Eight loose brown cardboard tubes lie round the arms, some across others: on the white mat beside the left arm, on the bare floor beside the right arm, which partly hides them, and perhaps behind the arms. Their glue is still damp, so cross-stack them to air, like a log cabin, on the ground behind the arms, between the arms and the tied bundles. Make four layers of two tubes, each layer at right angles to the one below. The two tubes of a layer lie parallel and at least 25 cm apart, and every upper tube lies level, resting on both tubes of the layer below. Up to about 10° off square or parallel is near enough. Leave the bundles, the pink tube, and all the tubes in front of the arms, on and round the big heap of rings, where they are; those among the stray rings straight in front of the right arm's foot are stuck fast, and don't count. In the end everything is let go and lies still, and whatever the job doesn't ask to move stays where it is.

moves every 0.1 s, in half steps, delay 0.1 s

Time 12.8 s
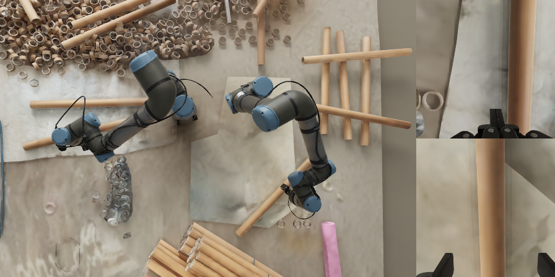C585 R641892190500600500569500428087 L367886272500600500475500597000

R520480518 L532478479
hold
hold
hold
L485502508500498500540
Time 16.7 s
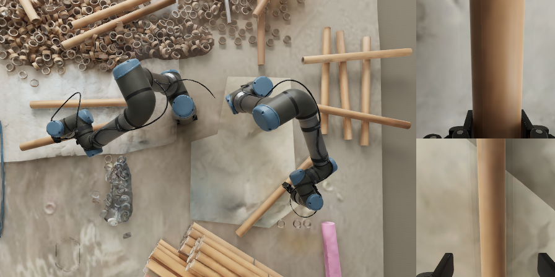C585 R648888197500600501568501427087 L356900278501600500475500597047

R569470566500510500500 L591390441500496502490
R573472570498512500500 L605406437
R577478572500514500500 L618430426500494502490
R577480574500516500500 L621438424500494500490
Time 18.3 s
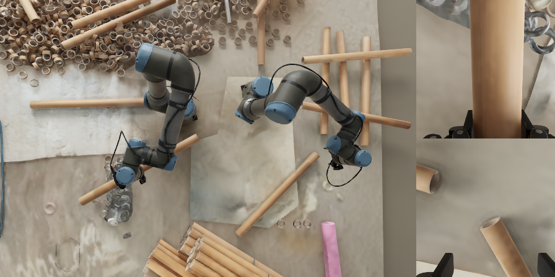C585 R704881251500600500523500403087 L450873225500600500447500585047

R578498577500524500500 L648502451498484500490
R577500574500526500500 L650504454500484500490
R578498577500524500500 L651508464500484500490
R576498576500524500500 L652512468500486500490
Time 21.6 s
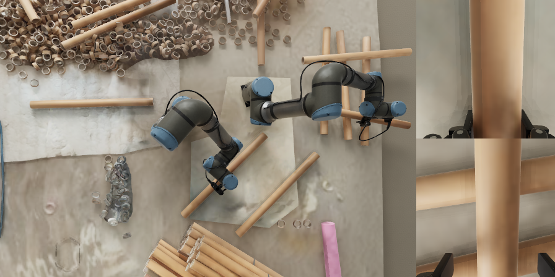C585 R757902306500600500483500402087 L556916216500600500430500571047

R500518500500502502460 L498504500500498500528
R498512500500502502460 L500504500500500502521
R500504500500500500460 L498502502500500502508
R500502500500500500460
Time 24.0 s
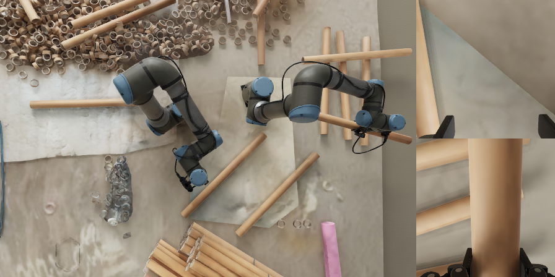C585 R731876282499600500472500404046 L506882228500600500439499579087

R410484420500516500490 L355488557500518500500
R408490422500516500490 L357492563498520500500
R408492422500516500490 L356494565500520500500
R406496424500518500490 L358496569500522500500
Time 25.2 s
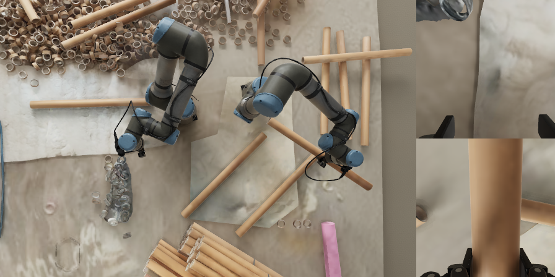C585 R679875243500600501442500419046 L431881269500600501475499597087

R395508443500516500490 L370498591498520500500
R393512444500516500490 L373500593500518500500
R391514446500516500490 L373504593500516500500
R391520450498514500490 L375510595500514502500
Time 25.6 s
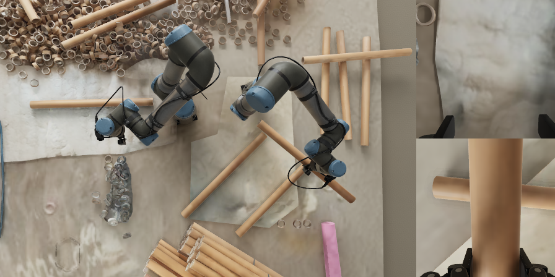C585 R662877234499600501435500424046 L411881284500600501485499599087

R392522452498510500490 L375514597500514502500
R392530458498510500490 L377522598500512502500
R391538462500508500490 L379528598500512500500
R402552472500506500490 L383538598500508500500
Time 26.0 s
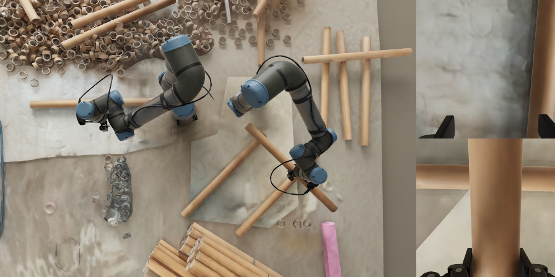C585 R642882226500600500430500429046 L390885301500600500493500600087

R412560477 L385546598500506500500
R439562486 L400550588
R457562489 L413550577
R480550496 L440540554
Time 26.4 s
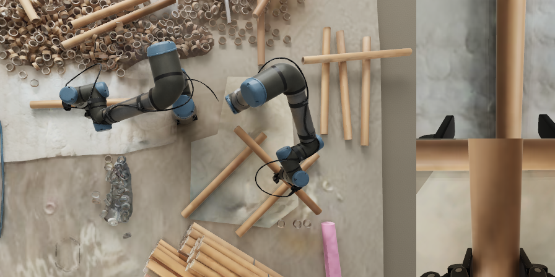C585 R630893223500600500429500430046 L372893318500600500495500600087

R488540499 L454532539
R496518500 L478514518
R498508500 L487506509
hold
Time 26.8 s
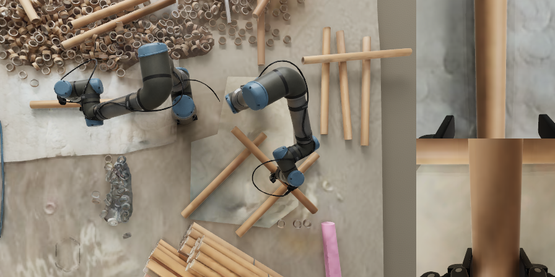C585 R629898223500600500429500430046 L366897322500600500495500600087

hold
hold
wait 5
R500506498 L500516498
R498512496 L500532498
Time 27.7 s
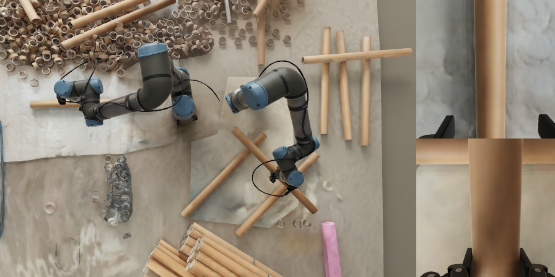C585 R629898223500600500429500429046 L365898322500600500495500600087

R499520494 L502562498
R498524496 L502580496
R500524498 L502580496
R500520500 L502566496
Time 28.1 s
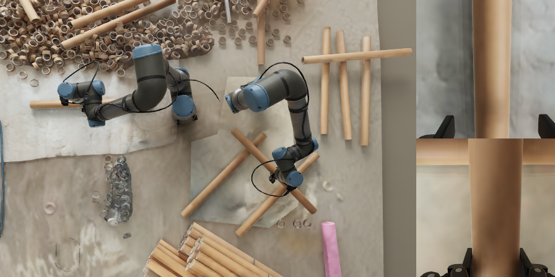C585 R629902222500600500429500429046 L365911322499600500495500600087

R500512500500502500528 L502546498
R500508500500502500528 L504536500
R500504500500502500528 L504522500500500500460
R500504500502500500520 L504514500500500500460
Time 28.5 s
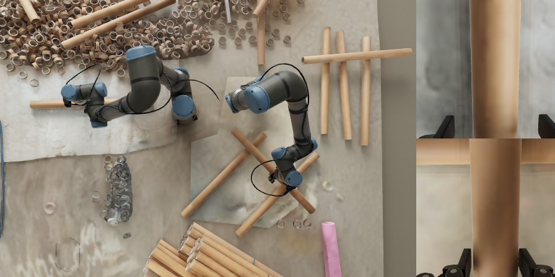C585 R629903222500600500429500430066 L365916322499600500495500600087

R500502502502500500508 L502506500500500498460
L502504500500500498460
L502502500500500498460
L502500500500500500460
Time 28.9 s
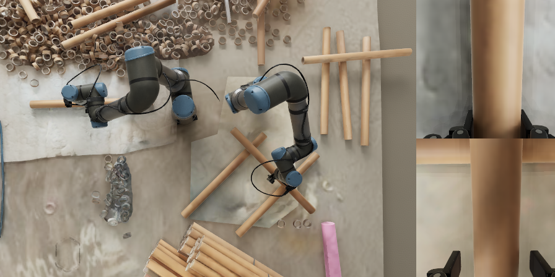C585 R629903222500600500429500430074 L365917322500600500495500600046

L502500500500500500460
L502500500500500500460
R500486500500500500513 L502480500
R500472500500500500513 L502458500
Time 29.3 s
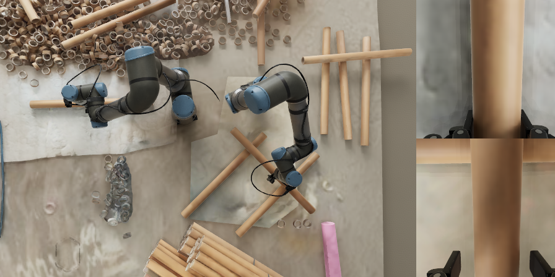C585 R629902222500600501429500430081 L366916322500600500495500600046

R502440500500500500512 L507416489
R504422502 L510390479
R525418533 L530376447500502502490
R547432565 L544382424500504502490
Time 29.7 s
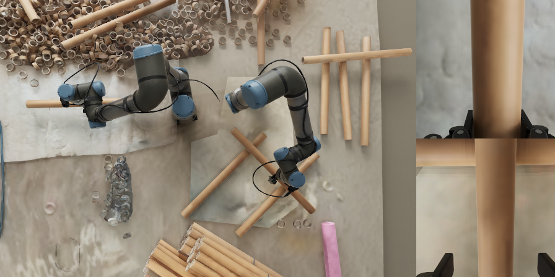C585 R629891223500600501429500430087 L367900319500600501496499600046

R566452596498496500500 L564402394500506500490
R570466602500494500500 L572420387500506500490
R573480606500490500500 L583440378498508500490
R575484605500490500500 L587450379498510500490
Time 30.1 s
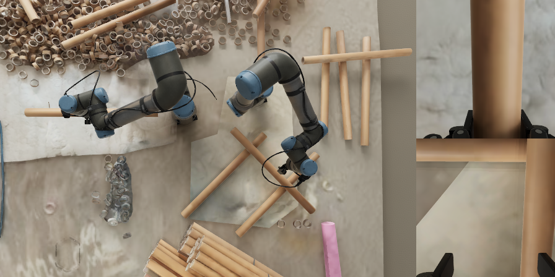C585 R642884241500600501431500428087 L379884299499600500500500600046

R577488607500486500500 L593462377500512498490
R575490605500486500500 L595468377500512500490
R575492605500484500500 L601474380500514500490
R577494605500484500500 L603478382500516500490
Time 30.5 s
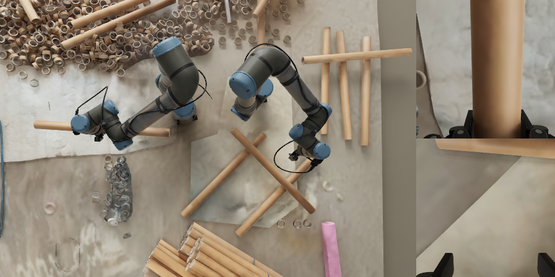C585 R655882260500600501437500422087 L396878277499600500507500600046

R577494605500482500500 L609484385500518498490
R577496605500480500500 L613488387500518500490
R577496605500480500500 L616492392500520500490
R579498605500480500500 L618494394500520500490
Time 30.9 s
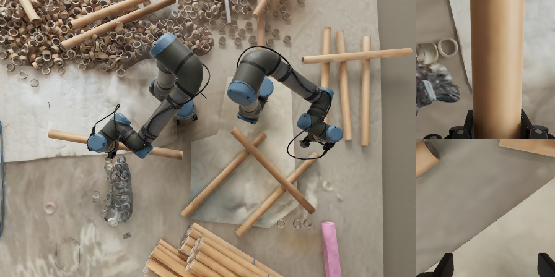C585 R671881281500600500448500414087 L418875253500600500521500598046

R580500603500480500500 L619498398500522500490
R578500603500478500500 L623500402500522500490
R580500603500478500500 L627502407500522500490
R581498605500478500500 L628502409500522500490
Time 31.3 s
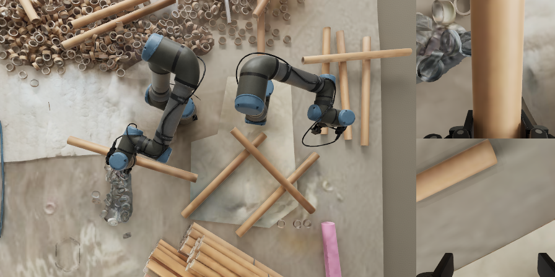C585 R684881298499600500459500409087 L437874238500600500532500595046

R582498603500478500500 L630502411500522500490
R580498603500478500500 L632502413500522500490
R582500603500478498500 L635500418500522500490
R582500603500478498500 L635498420500522500490
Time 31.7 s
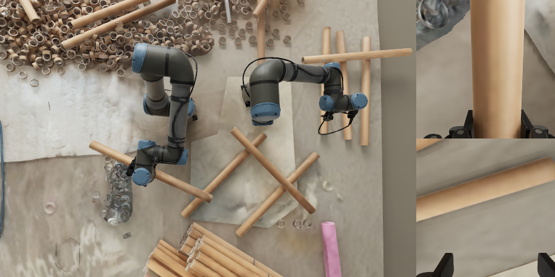C585 R698881316499600500472500404087 L461875222500600500545500589046

R582500603500478500500 L637498422500522500490
R582500603500478500500 L639500424500520500490
R581500605500480500500 L643500427500518500490
R580500603500480500500 L642502431500518500490
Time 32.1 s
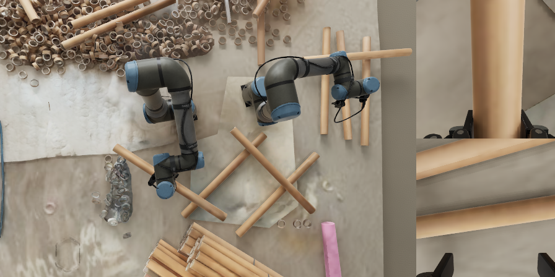C585 R713881335500600500485500401087 L486875208500600500556500583046

R579500605500482500500 L642504433500518500490
R580500603500480500500 L644506435500516500490
R581500605500482500500 L644508435500514500490
R582500603500482500500 L645510437500512500490
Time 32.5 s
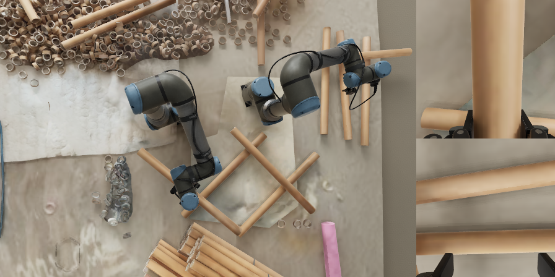C585 R729880356500600500498500400087 L515876195500600500565500576046

R579502605500486500500 L645514439500512500490
R578504603500486500500 L645518441500510500490
R577506605500488500500 L645528443500508500490
R577510605500488500500 L643534443500506500490
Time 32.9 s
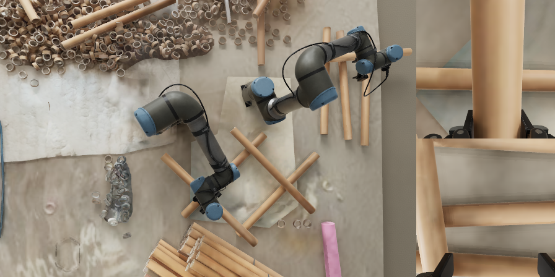C585 R741881372500600500506500400087 L538879185500600500570500572046

R576514603500492500500 L638548446
R572518598500494500500 L634556448
R560520583 L611572459
R551520572 L588580467500502500490
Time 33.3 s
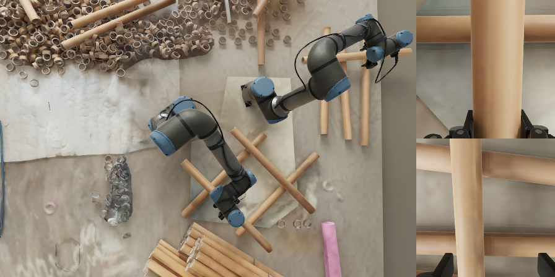C585 R754883390500600500510500400087 L562889175500600500571500571046

R535518550 L548574483
R526516537 L527560491
R512510517 L506530499
R507504509 L502516502
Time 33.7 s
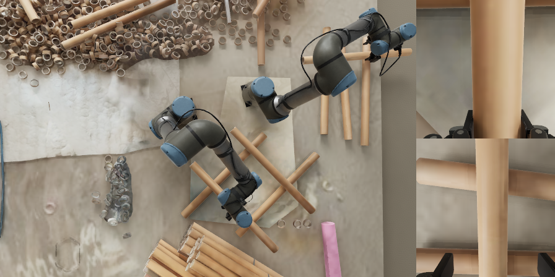C585 R759886397500600500510500400087 L568900173500600500571500570046

hold
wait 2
R500516500 L500508502
R498532500 L500514502
R498560498 L500522502
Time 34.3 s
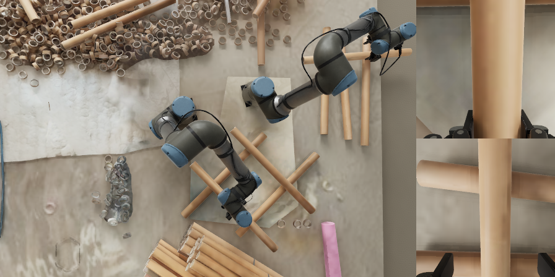C585 R759890397500600500510500400087 L568901173500600500571500570046

R498576498 L500524502
R498574498 L500522502
R498560498 L500518502
R500542498 L500512502500500500528
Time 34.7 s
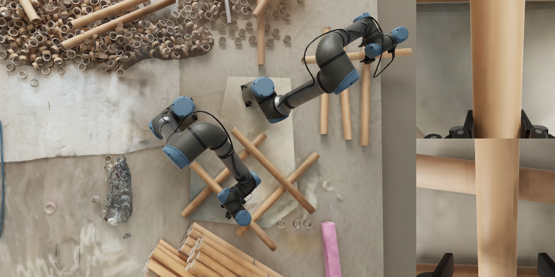C585 R759900397500600500510500400087 L568905173500600500571500570046

R500534498 L500508500500500500528
R500520498500500500460 L500506502500500500528
R498512498500500500460 L500504502500500500521
R500506498500500500460 L500502502500500500508
